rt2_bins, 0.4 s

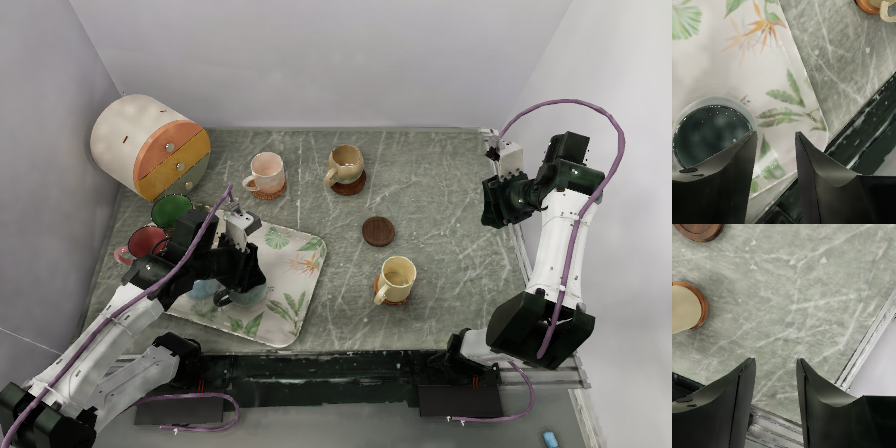R 276 -366 247, 50 26 -82, 45 -89 -1, 32. L 174 142 165, 41 -64 -66, -63 -71 30, 30. Camera -177 5 958, 51 -4 -86, -2 -100 4

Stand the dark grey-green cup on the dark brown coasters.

0 128 128 128 128 128 128 166 127 130 119 128 128 127 173
